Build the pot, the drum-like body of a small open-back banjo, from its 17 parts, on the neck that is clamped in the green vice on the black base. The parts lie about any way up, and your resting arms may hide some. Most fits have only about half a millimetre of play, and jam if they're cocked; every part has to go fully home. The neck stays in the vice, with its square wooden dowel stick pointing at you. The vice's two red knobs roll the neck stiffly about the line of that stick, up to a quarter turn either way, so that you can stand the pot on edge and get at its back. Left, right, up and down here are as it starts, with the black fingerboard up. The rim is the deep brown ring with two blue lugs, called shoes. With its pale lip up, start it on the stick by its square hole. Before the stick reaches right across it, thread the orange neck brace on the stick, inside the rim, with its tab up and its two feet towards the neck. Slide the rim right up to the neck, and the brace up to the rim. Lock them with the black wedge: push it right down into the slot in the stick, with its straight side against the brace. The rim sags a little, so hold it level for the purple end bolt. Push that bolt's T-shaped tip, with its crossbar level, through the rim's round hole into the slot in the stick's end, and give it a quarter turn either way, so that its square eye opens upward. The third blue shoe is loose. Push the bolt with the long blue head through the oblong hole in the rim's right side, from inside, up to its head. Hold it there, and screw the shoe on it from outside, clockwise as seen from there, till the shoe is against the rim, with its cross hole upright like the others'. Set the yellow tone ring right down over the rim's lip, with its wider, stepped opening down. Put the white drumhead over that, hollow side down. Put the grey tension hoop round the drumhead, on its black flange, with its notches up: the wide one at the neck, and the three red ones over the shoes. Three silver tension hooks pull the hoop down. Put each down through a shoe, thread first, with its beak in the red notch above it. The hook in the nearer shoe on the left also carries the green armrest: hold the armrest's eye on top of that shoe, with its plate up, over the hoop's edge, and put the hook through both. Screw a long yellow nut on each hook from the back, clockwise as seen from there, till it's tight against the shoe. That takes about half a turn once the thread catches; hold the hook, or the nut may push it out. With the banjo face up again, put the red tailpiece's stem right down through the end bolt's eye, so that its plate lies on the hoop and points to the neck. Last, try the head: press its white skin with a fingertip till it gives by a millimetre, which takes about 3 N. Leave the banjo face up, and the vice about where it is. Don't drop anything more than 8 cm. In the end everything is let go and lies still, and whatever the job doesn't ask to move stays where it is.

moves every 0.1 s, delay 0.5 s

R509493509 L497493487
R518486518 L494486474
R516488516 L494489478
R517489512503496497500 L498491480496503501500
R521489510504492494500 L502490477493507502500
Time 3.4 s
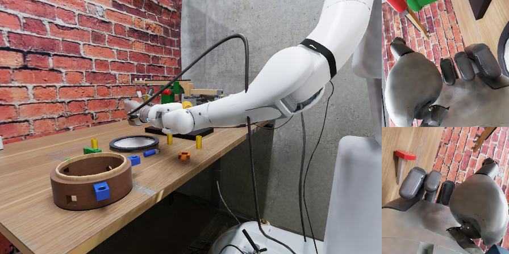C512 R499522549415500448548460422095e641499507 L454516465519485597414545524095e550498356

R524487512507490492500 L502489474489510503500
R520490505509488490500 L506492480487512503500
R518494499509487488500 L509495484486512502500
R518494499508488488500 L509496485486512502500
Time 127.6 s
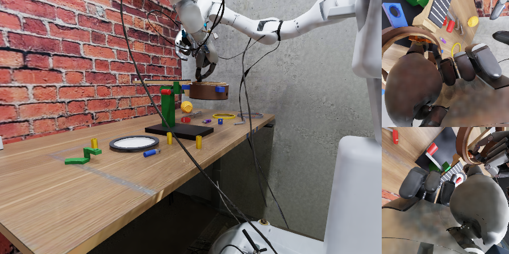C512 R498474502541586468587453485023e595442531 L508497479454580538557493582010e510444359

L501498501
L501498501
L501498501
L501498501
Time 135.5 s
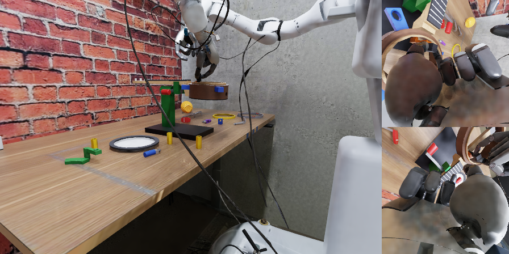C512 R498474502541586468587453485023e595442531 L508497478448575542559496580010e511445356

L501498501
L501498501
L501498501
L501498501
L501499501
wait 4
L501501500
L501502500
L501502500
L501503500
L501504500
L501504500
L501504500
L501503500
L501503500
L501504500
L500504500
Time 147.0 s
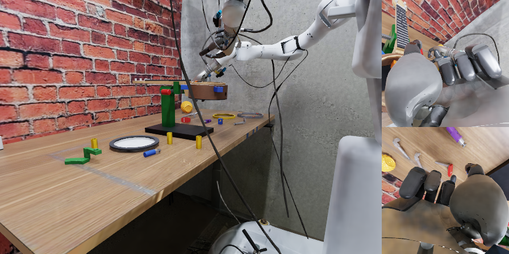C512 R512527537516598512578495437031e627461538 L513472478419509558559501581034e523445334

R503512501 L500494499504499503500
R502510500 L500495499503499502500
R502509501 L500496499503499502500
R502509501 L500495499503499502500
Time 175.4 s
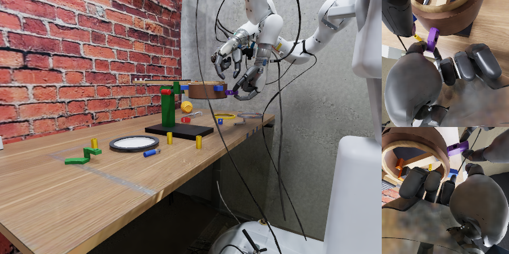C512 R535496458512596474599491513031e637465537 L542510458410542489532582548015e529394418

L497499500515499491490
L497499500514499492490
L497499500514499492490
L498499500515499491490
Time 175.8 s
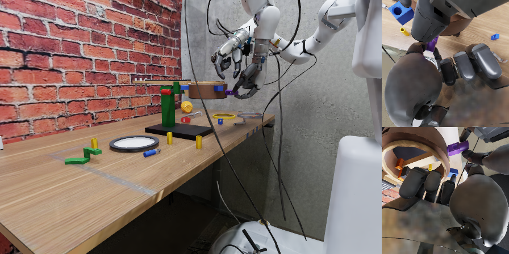C512 R535496458512596474599491513031e637465537 L542511458415553498541567561015e520394404

L498499500515499491490
L497499500515499491490
R502502502 L500500500500500500490
R504505506 L500500500500500500490
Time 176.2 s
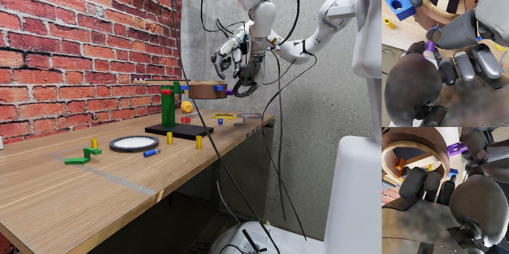C512 R535496458512596474599491513031e637465537 L542511458424563512549546574015e513398383

R504505505 L499499503
R502503504 L499499501503499499490
R502505505 L499500501
R502505505 L499500502
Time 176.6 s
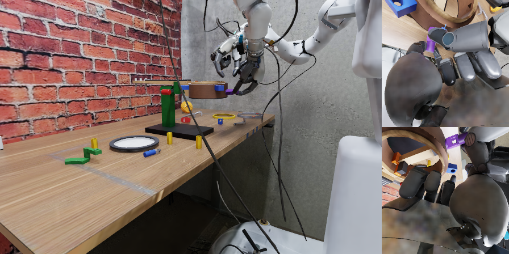C512 R534494456510596473599494514031e637466537 L543510459430568523554528580015e510404367

R502504505 L499500502
R502504505 L499499502
R502504505 L499499502
R502504505 L499499502
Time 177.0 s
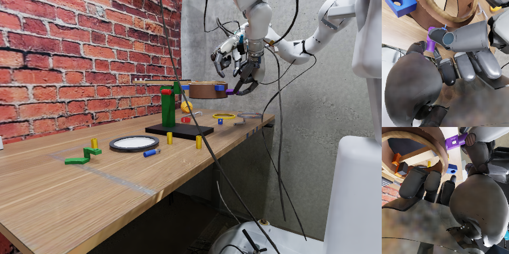C512 R535494456510596473599493514031e637465537 L543511459430567524554527579015e510404368

R492500505 L499499502
R483496505 L499499502
R477490507 L499499502
R479486508
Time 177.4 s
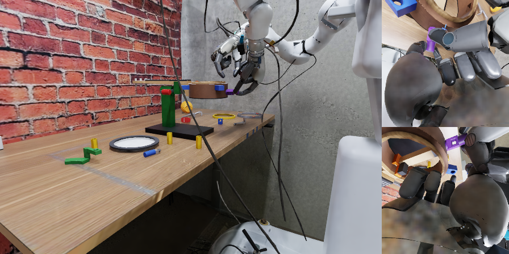C512 R535494456511596473599493514031e636466537 L543511459430567524554528579015e510404368

R481485512
R483484515
R484484517
R484483518
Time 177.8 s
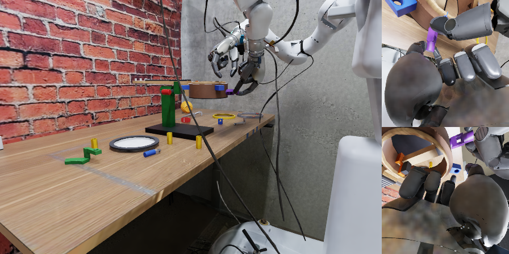C512 R531494458512596474599491514031e633466536 L543511459430567524554528580015e510404368

R485483517
R485483517
R490489511
R495495506
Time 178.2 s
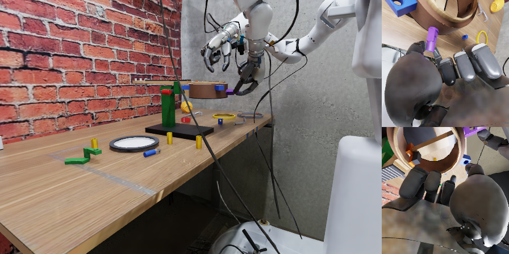C512 R525488462513596474599491514031e627464537 L543511459430568524554528580015e510405368

hold
hold
hold
L500500501
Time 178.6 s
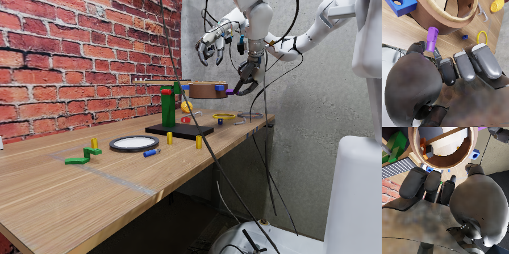C512 R519483468512596474599491514031e623461537 L543511459430568524554528580015e510405368

L500501501
hold
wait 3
L500500501501501499490
L500500501503501498490
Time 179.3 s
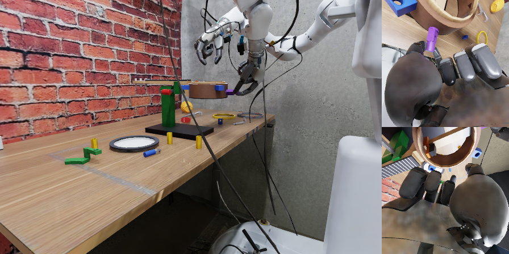C512 R519482469512596474599491513031e622461537 L543511459430568524554528580015e510405368

L500500500505499497490
L500499498505498497490
L500499498506499497490
L501502501505501495490
L502506504504503493490
L501505503505502495490
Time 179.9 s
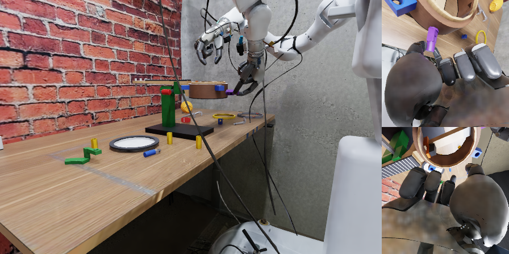C512 R519482469512596474599491513031e622461537 L543511459431568526555525580015e510406366

L499500498507499496490
L500497493508497496490
L501499495506499494490
L502503501504503493490
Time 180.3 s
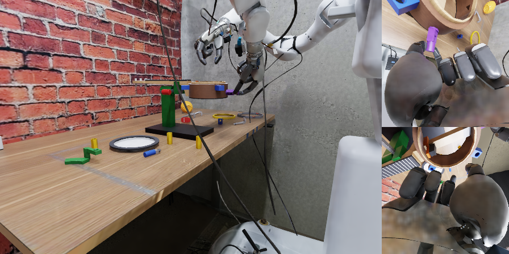C512 R519482469512596474599491513031e622461537 L544512460437571532557514581015e511411356

L501505505505505493490
L500504503506502494490
L499499498507498495490
L498496494508497495490
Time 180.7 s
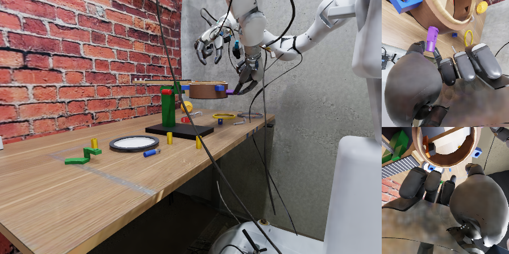C512 R519482469512596474599491513031e622461537 L544511460440570538557504582015e513415349

L497495496507499494490
L497497500505502492490e505498494
L495498504505504493490e498494504
L493498503506503495490
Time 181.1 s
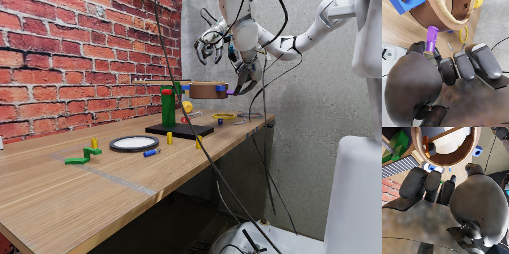C512 R519482469512596474599491513031e622461537 L544512461448572546560492579015e516419343

L492496501507499496490
L493495500507497496490
L494495501507497495490
L495497504507499494490
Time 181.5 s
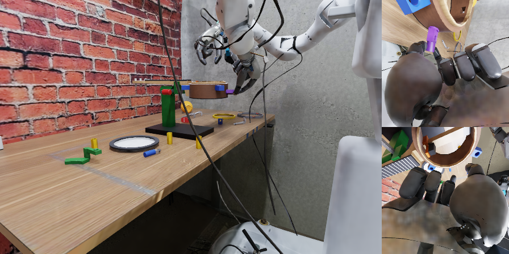C512 R519482469512596474599491513032e622461537 L544511460457572554561478577015e520423336

L495500506506501495490
L495499506505501497490e493499509
L495497503505499498490e498499503
L495495500504498498490
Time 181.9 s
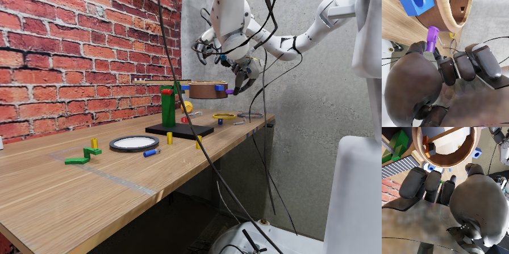C512 R519482469512596474599491513032e622461537 L543511459461571559560470574015e521425335

L495495499503498498490
L496495501502500497490
L496496504501502497490
L496498506499503499490
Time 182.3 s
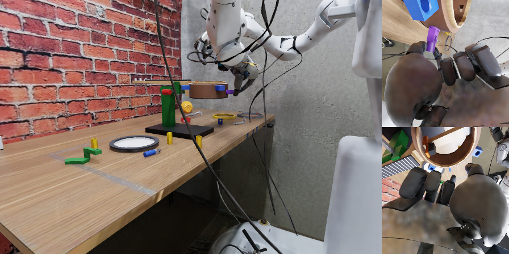C512 R519482469512596474599491513032e622461537 L544511460468568566558460570015e520426336

L496498505
L496497504
L495497503
L495497503
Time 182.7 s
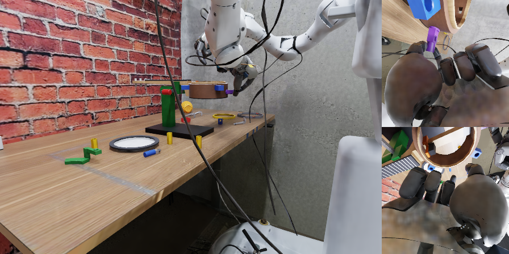C512 R519482469512596474599491513032e622461537 L544511459471568567557457570015e520427335

L495497503
L495497503
L495497503
L495497503
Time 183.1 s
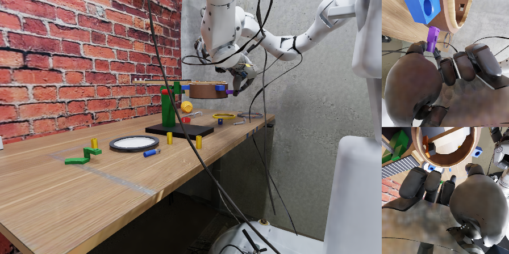C512 R519482469512596474599491513032e622461537 L544511460473569567559457568015e519426338

L495497503503499500490
L495497503505499498490
L496497503506498497490
L496497503507498497490
L496497502507498497490
L496497502506499497490
L496497503504499498490
L496497503
L496497503
